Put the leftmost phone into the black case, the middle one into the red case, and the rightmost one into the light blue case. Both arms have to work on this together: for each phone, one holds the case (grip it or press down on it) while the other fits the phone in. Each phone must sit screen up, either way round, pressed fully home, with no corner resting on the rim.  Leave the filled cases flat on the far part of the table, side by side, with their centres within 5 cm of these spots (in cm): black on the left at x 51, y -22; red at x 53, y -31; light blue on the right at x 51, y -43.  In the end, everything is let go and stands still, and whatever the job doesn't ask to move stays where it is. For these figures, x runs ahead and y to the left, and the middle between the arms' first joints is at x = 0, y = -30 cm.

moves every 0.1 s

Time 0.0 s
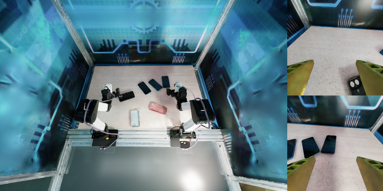C560 R564718397489536593599497513093 L428722393494541591599495509093

R485500500498496499500 L501501498499504501500
R469501500495493499500 L503502496498509502500
R468500501495493499500 L504502496497510502500
R464495504496492499500 L504502494497512503500
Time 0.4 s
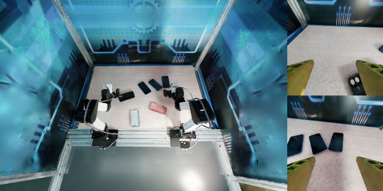C560 R555721395481542589598497522093 L428723393498544590600496504093

R466492505496493499500 L506500493497515503500
R460492505495492499500 L507499493497517504500
R468493504496494499500 L507498493498515503500
R469496504495495499500 L509499493498516503500
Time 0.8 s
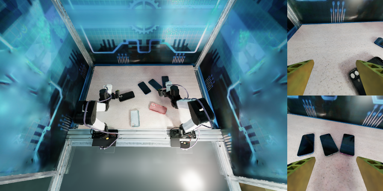C560 R542719395472546585595497532093 L429724391508547588600498492093

R467499503494495498500 L509498493498518503500
R459499504493493498500 L508498493497519504500
R467499504494494498500 L508496495498516503500
R469501503494494498500 L510494497499517503500
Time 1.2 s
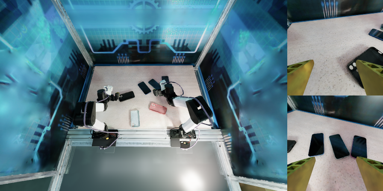C560 R530719395465551579591498541093 L430727387519553583598500478093

R467502502493494498500 L510491499500518503500
R458502502492492498500 L509490499500519503500
R465500502494493498500 L508489500501516502500
R467504503493493498500 L509490498500518502500
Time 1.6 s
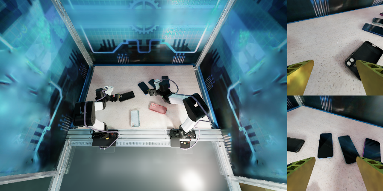C560 R519719395460556573587498549093 L432728386529556578594501465093

R465511502492492498500 L509491496499520503500
R461514503492491498500 L509491496499520503500
R468519503494493499500 L510493494498523503500
R478521503496496500500 L511496491497524503500
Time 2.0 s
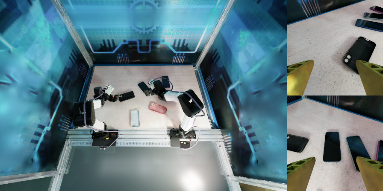C560 R509725396457562566583499555093 L433727385539559571586503450093

R487519503 L510497491497522502500
R489507505 L512501488495524502500
R489495507503499504500 L513506484493527503500
R488488508504499505500 L513506483491529503500
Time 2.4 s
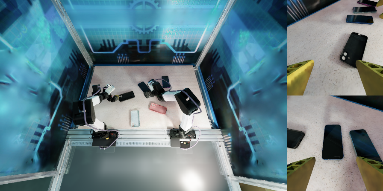C560 R509731395459566563583499556093 L434726383548563561576506435093

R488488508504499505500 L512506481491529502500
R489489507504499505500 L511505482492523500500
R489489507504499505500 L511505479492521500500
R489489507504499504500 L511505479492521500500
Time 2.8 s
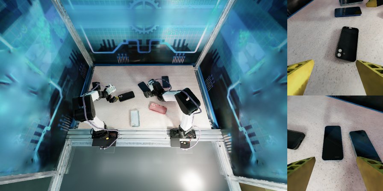C560 R509731396459565563583499555093 L436728380557570544557505418093

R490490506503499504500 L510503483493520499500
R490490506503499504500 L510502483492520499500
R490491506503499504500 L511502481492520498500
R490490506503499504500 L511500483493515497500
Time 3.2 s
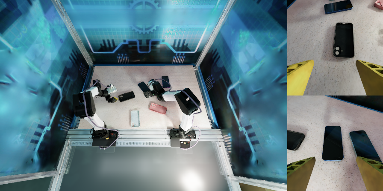C560 R509731396458565563583499555093 L436729379560574532542505409093

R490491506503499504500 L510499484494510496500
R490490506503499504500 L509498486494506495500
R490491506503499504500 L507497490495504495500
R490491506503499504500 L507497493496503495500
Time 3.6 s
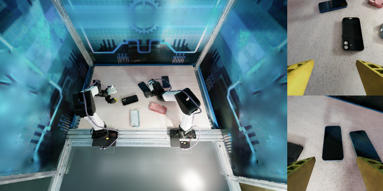C560 R509731396458565563583499555093 L436730377560575527538504407093

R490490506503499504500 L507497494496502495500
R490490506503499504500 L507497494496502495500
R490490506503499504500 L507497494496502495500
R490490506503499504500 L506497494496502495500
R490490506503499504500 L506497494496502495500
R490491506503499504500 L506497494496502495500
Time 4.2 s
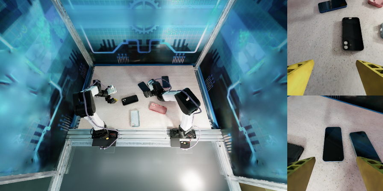C560 R508730396458564564583500555093 L436730377560575527537504407093

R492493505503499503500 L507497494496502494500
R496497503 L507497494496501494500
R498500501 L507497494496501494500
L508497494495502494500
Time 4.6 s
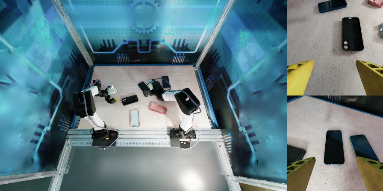C560 R507728397456562565583500556093 L436730377560575527537504407093

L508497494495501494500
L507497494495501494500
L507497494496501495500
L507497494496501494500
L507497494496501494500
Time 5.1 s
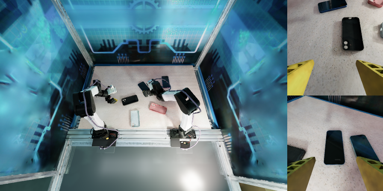C560 R506728397456562565583500556093 L436730377561575527537504407093

L507497494496501495500
L507497494496501494500
L507497494496501494500
L507497494496501494500
L508497494496502494500
R498508501 L513500488496502494500
R495516502 L519504482496502495500
R494525504 L526509474496502495500
R493528505 L531510469496502495500
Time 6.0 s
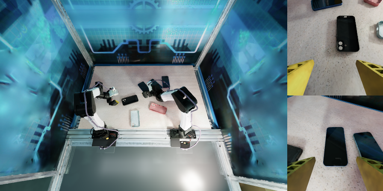C560 R505735397456563564582501557093 L441734371562575522535499406093

R497526504499500500500 L529509474499501495500
R499523502499500499500 L525509481501499496500
R502517499498500499500 L521515491501498496500
R504517495496501497500 L518516500501498497500
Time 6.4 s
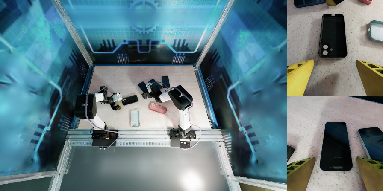C560 R504741398456563564582500557093 L449739364564574521533498406093

R506518492495501496500 L512511506502498497500
R507518492494501496500 L513509506
R507518491494501496500 L514507503498498498500
R507518491494501496500 L517505501497499499500
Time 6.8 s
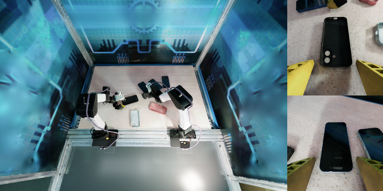C560 R504741398455563564582500557093 L453740367564573524533502406093

R507518491494501496500 L514505500496499499500
R507518491494501496500 L510505499496498499500
R507518491494501496500 L506508498495497500500
R508518491494501496500 L504510496494497500500
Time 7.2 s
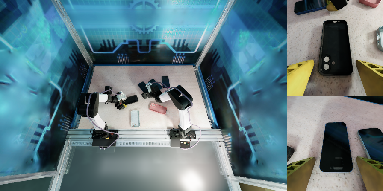C560 R504741399455562564582500557093 L456741368564573524534502406093

R508518491494501496500 L504512494493498501500
R507518491494501496500 L503514492493498501500
R508518491494501496500 L503512492494499501500
R508518491494501496500 L501512492494499502500
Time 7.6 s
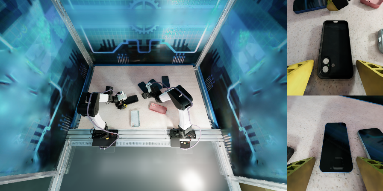C560 R504741399455562564582500557093 L457741368564573524535500406093

R508518490493501496500 L500512491494499502500
R508518490493501496500 L500512491494500502500
R508518490493501496500 L499512491495500502500
R508518491493501496500 L499512491495500502500
R508518491493501496500 L499512491495500502500
R508518491494501496500 L499512491495500502500
R507518490494500496500 L499512491495500502500
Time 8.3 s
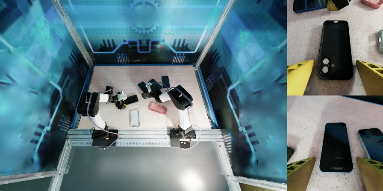C560 R504741399455562564582500557093 L457741368564573524536499407093

R508518490494501496460 L499512491495500502460
R508518491494501496460 L499511491495500502460
R508518490493500496460 L498511491495500503460
R508518490493500496460 L497511491495500503460
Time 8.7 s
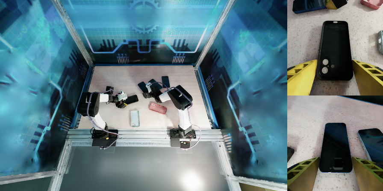C560 R504741399455562565582500557071 L458741369564573524535499406074

R508518490493500496460 L497511491495500503460
R508518490493500495460 L497511491495500503490
R504504495497500498490 L498506494497500501490
R501490501500500500490 L498502496498501500490
R499484503502500501490 L499500497
R499473503503500502490 L499482497500501496490
R499462503505500503490 L500464496501501492490
R499447503507500505490 L507448499503505489490
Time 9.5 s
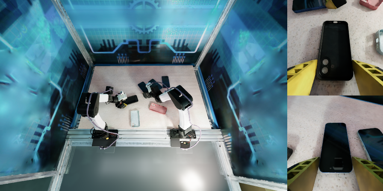C560 R504741399455562564582500557071 L457741368564573523535498407074

R499432504509500506490 L513435503505508485490
R499425500511499507490 L520444507505516486490
R500423496511497507490 L522459504502523489490
R502432488509494505490 L525474499499527492490
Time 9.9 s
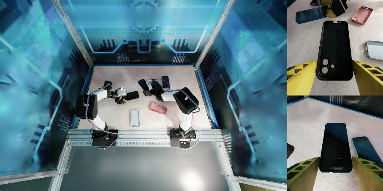C560 R504726397453559566582501557071 L460727373571567519523503403074

R505444480505491502490 L528486495496530494490
R509458472502488498490 L530491490495531495490
R512467467499485495490 L530489491496531494490
R513472463498484494490 L527489491496530494490
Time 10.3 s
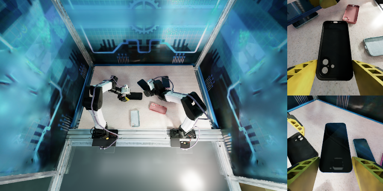C560 R506718389448562559575501566071 L468728376572569497493502400074

R515474461498483494490 L525489491496530494490
R516475460498483494490 L522491489495530495490
R516476459498483493490 L520492487494529495490
R516477459498482493490 L517500486494523498490
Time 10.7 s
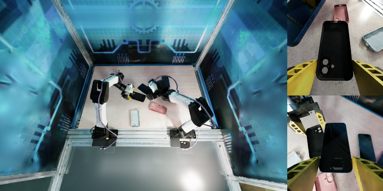C560 R509715379446569548567501575071 L474730378569569479467504406074

R516478459497482493490 L515508486494517502490
R514479461497482494490 L509515486495510504490
R511478464498482495490 L504519489497505505490
R505478470499484496490 L499515493497502505490
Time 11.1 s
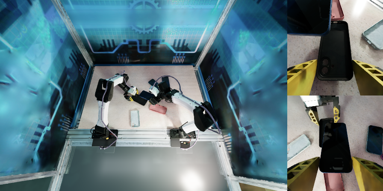C560 R515716365448580530553503585071 L479736376561572468453501412074

R500477476501486498490 L498513495498500504490
R493481483503490500490 L497512495497499503490
R488485486504492502490 L497511493496499503490
R484489493505495503490 L497511493496498503490
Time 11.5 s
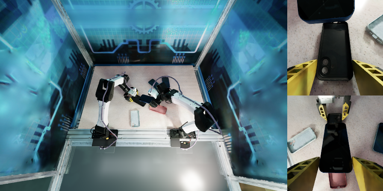C560 R514717359449583523546504589071 L478740376558576470452502412074

R484492500505498504490 L497511493495498503490
R487494505506500504490 L496513493496498504490
R488497509506501504490 L497512494497499504490
R489497511506502503490 L497512494497500503490
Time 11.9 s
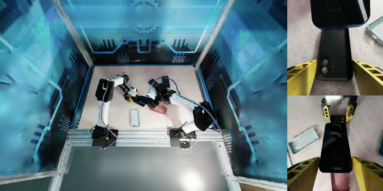C560 R510718357448583521544505590071 L477741376558575470453501412074

R491497510506502503490 L498511494497500503490
R492496510506502503490 L498511494497500503490
R492495510507502504490 L498511494497500503490
R491495510507502503490 L498511494497500503490
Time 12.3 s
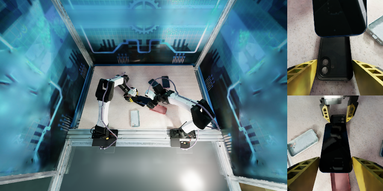C560 R508720358449583521545505589071 L477741376558575470453501412074

R492496510506502503490 L498511494497500503490
R494495509506502503490 L498511494497500503490
R496492509506502503490 L498511494497500503490
R497489509507502503490 L498511494497500503490
